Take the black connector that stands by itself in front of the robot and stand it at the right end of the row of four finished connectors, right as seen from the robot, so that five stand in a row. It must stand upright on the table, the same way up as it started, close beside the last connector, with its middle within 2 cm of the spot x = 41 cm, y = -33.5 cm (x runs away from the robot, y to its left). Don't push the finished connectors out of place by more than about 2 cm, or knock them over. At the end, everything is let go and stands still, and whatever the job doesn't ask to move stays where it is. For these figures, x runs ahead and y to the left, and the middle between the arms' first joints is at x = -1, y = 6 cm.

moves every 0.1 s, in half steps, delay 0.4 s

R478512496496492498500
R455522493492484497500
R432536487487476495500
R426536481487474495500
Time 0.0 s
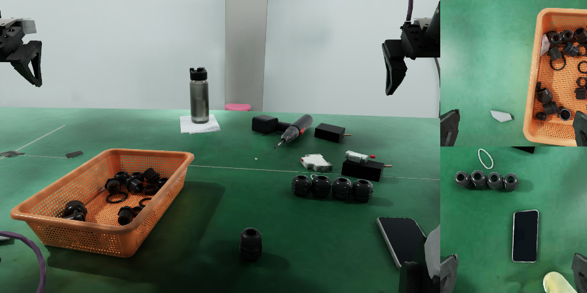C521 R581526379507588547599500485090 L401525399503588547599502490090

R432534481489476493500
R434534481489478493500
R432538483487478493500
R436536484487478493500
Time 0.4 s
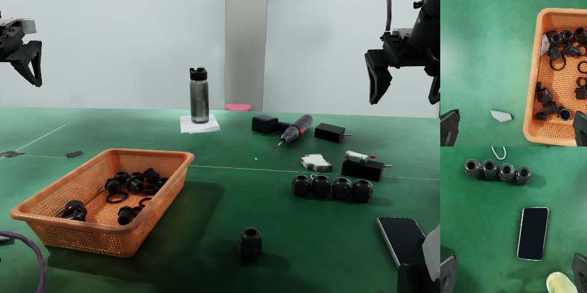C521 R571531378502591542600499499090 L401525399503588547599502490090

R436538484487478493500
R436542484487478493500
R436544484487480493500
R436548486485480493500
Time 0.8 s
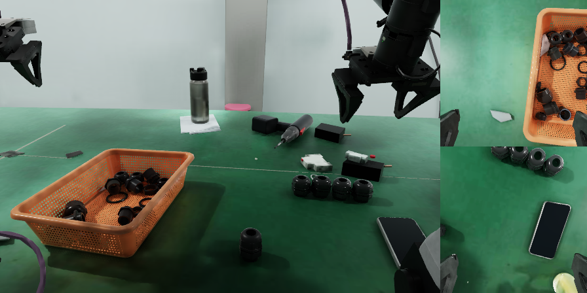C521 R560537376499593536599496514090 L401525399503588547599502490090

R436548488485478493500
R438548488485480493500
R438550486485478493500
R436552486485478493500
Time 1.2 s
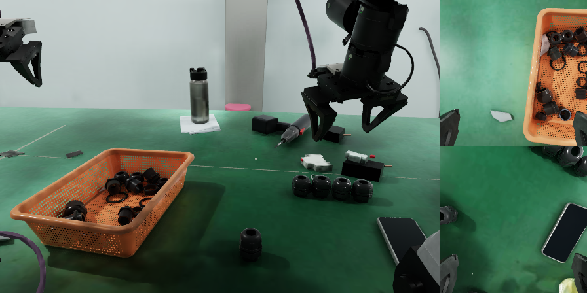C521 R547544374496596529595495531090 L401525399503588547599502490090

R440552486487478493500
R440554486485476493500
R440556486485476493500
R442556488485476493500
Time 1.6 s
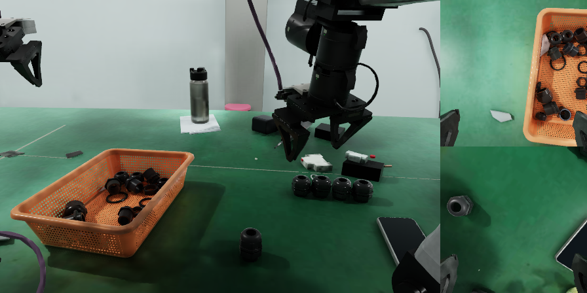C521 R535552372495598521589495545090 L401525399503588547599502490090

R444562486485474493500
R448564485485474493500
R452562485485474493500
R467544487487480495500
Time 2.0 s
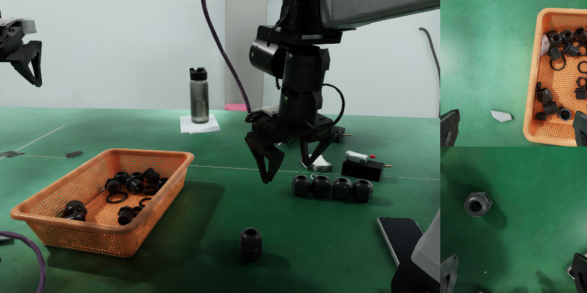C521 R526559371496599514583495556090 L401525399503588547599502490090

R477540488490482497500
R485536487490484497500
R488540485488484497500
R490538483488484497500
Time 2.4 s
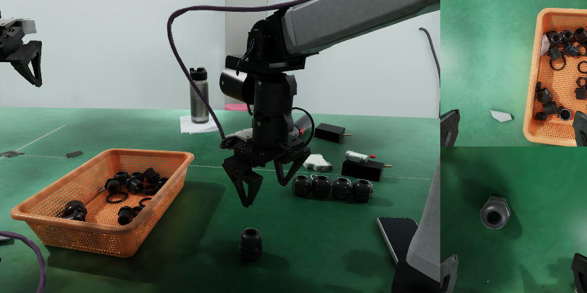C521 R517570370499600507574496567090 L401525399503588547599502490090

R492532483490486497500
R492526485490488497500
R492524485490488497500
R494526484490490497500
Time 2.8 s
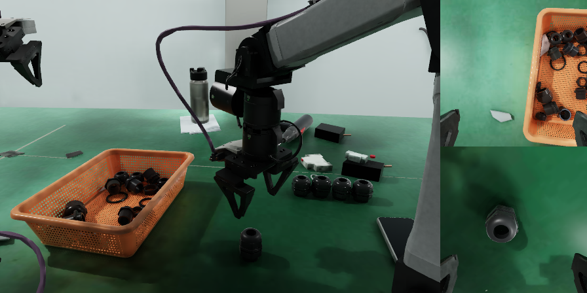C521 R515574370499600506570497571090 L401525399503588547599502490090

R496524482490490497500
R498522482490490497500
R500516482490492497500
R502512482492494497500
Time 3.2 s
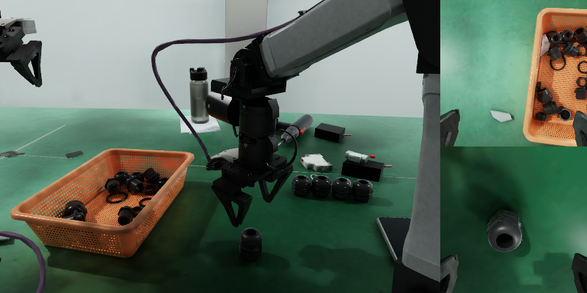C521 R513578370499600504567498575090 L401525399503588547599502490090

R502510482492496497500
R504508481492496497500
R504508481492496497500
R504508481492496497500
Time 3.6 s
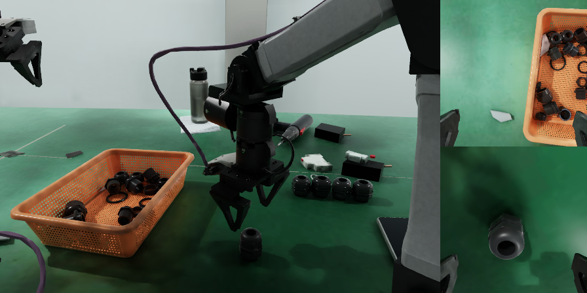C521 R512579370499600503565498576090 L401525399503588547599502490090

R504508483492498497500
R505506485492498497500
R505502489494500497500
R505500493
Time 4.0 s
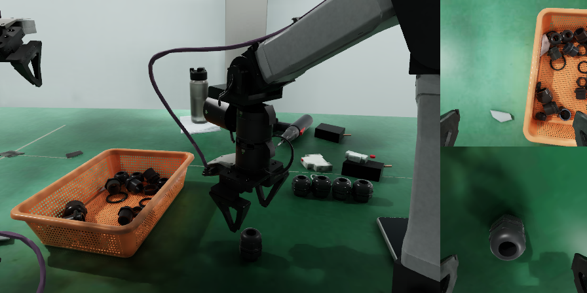C521 R512580370499600503564499577090 L401525399503588547599502490090

R502498498
hold
hold
hold
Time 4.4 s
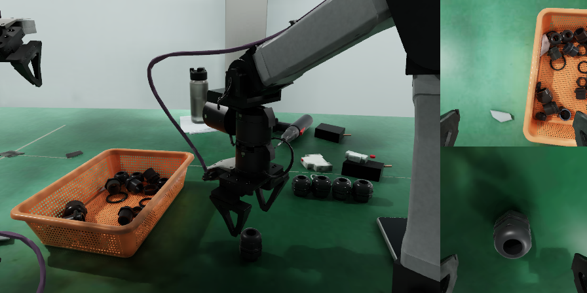C521 R513581368500600499564501577090 L401525399503588547599502490090

R498498502
R498498504
R498498504
R498498504
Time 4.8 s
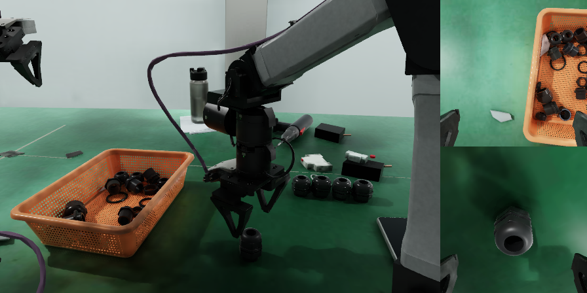C521 R513581368501600498564501577090 L401525399503588547599502490090

R498498504
R498498502
R498498502
R498498502
R498498502
R498498502
R498498502
R498514502502494502495
R498532502502488502495
R498562500500480500490
R502588496498474498490
R502576496498478498493
R500556498502482500494
R494538505504484504500
R498528502502488502490
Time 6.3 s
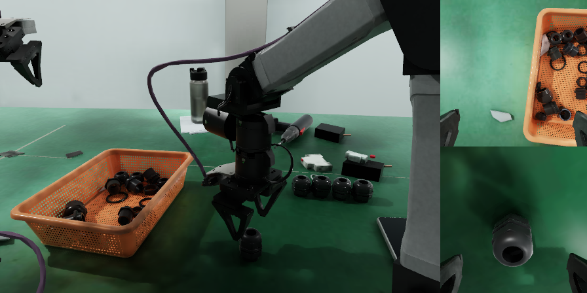C521 R513587368501600499559501581077 L401525399503588547599502490090

R504522498500492500490
R506516495500494498490
R507514491498496498490
R509512491498496498490
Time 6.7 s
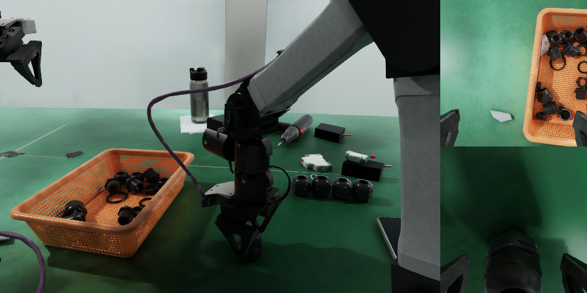C521 R512593368500600499553501585070 L401525399503588547599502490090

R509512489498498496490
R507510491498498496490
R504506496500498498490
R502504498500500498490
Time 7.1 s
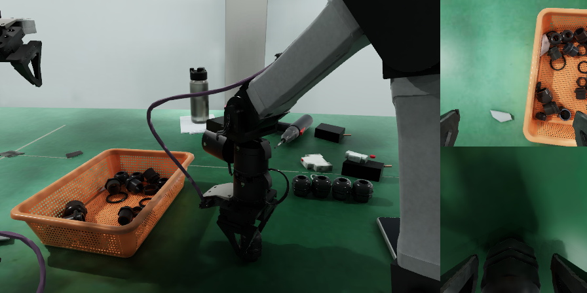C521 R512594369499600500551500586053 L401525399503588547599502490090

R502502500500500498490
R502502500500500500490
R502502500500500500495
R502502500500500500495
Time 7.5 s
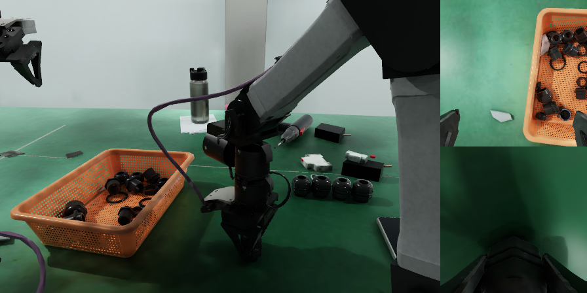C521 R512595368500600499551501586040 L401525399503588547599502490090

R502484500500500500495
R502468500500500500505
R508440503
R515414509
